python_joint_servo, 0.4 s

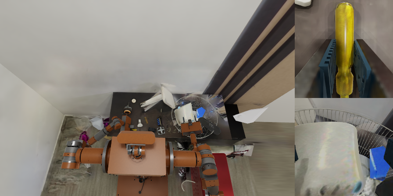R joints 68 -71 -83 -118 12 30 -8, 384 -401 150, 93 -3 -37, 9 -96 28, 88. L joints -93 -83 143 -114 -20 92 34, 307 105 16, -1 -39 -92, -100 3 0, 16. Camera -107 -49 1444, 46 1 -89, 3 -100 0
right.servo_j([1.192, -1.233, -1.448, -2.062, 0.202, 0.515, -0.134])
right.gripper.move(0.088)
left.servo_j([-1.624, -1.446, 2.491, -1.997, -0.357, 1.599, 0.590])
left.gripper.move(0.016)

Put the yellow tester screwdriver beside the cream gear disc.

left.servo_j([-1.667, -1.437, 2.468, -2.067, -0.407, 1.684, 0.564])
left.gripper.move(0.000)
